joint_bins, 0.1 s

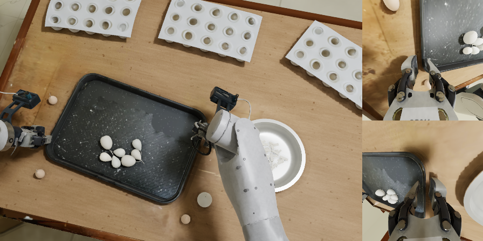R joints -63 -92 61 -64 -59 35 68, 486 1 34, 24 27 -93, -14 -94 -31, 22. L joints 92 -57 -98 -73 39 -29 -65, 379 429 34, 33 -34 -88, -13 -94 31, 21. Camera 140 -14 1111, 33 7 -94, 22 -97 0

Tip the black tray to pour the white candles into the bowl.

128 127 128 131 128 127 126 31 127 127 129 130 129 128 129 31
